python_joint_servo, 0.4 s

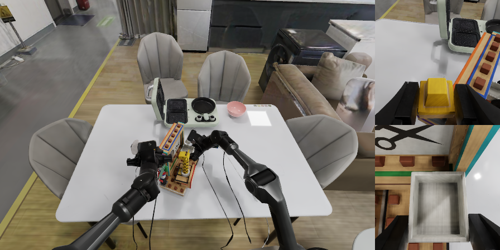R joints 23 136 -120 29 53 -55, 488 23 82, 23 52 -82, 92 -40 0, 52. L joints -39 70 -55 63 42 -79, 348 195 285, 89 10 -44, 12 -99 1, 31. Camera -74 79 875, 69 -4 -73, -3 -100 2
right.servo_j([0.394, 2.365, -2.090, 0.498, 0.932, -0.959])
right.gripper.move(0.052)
left.servo_j([-0.681, 1.216, -0.952, 1.101, 0.739, -1.372])
left.gripper.move(0.031)

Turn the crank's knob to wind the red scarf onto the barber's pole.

right.servo_j([0.393, 2.399, -2.074, 0.477, 0.960, -0.959])
right.gripper.move(0.038)
left.servo_j([-0.677, 1.300, -1.025, 1.104, 0.729, -1.372])
left.gripper.move(0.017)
